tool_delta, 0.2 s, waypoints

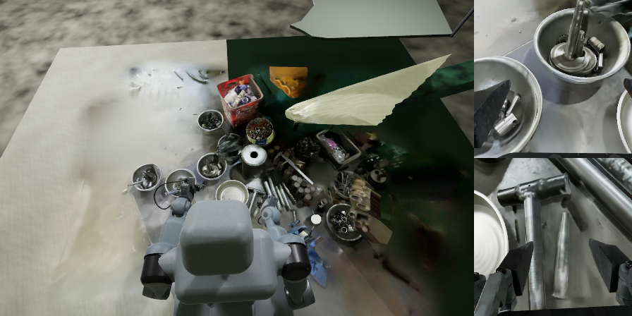R 133 1409 474, -6 86 50, 90 27 -35, 57. L -279 1303 599, 10 60 79, 99 -1 -12, 101. Camera 1510, -2 87 50, 100 2 0

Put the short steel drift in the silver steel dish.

R485497511499496507499
